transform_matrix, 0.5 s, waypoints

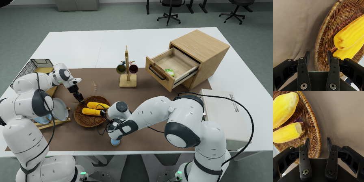R 360 197 30, 20 48 -85, -50 -70 -51, 46. L 516 411 32, -43 -34 -84, -50 -68 53, 46. Camera -103 -59 961, 62 1 -79, -1 -100 -2
right matrix: 0.841 -0.504 0.197 0.360 -0.531 -0.696 0.484 0.197 -0.107 -0.511 -0.853 0.030; gripper: 0.046
left matrix: 0.750 -0.500 -0.433 0.516 -0.649 -0.682 -0.336 0.411 -0.128 0.534 -0.836 0.032; gripper: 0.046

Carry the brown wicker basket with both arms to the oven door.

right matrix: 0.841 -0.504 0.197 0.360 -0.531 -0.695 0.484 0.197 -0.107 -0.512 -0.852 0.030; gripper: 0.042
left matrix: 0.758 -0.492 -0.429 0.516 -0.639 -0.694 -0.332 0.412 -0.134 0.526 -0.840 0.032; gripper: 0.042
